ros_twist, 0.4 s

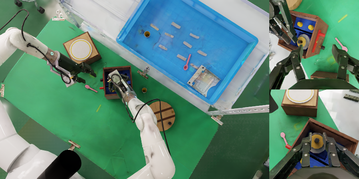R 499 129 175, 25 67 -70, 94 -34 1, 26. L 410 209 214, 14 -57 -81, -79 43 -44, 67. Camera 329 -141 1539, 13 10 -99, 60 -80 0

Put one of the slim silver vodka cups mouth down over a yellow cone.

right_twist: {linear: {x: 0.006, y: -0.032, z: 0.006}, angular: {x: -0.01, y: 0.02, z: 0.01}}
right_gripper: {position: 0.038}
left_twist: {linear: {x: 0.021, y: -0.085, z: 0.035}, angular: {x: -0.58, y: -0.06, z: 0.24}}
left_gripper: {position: 0.057}
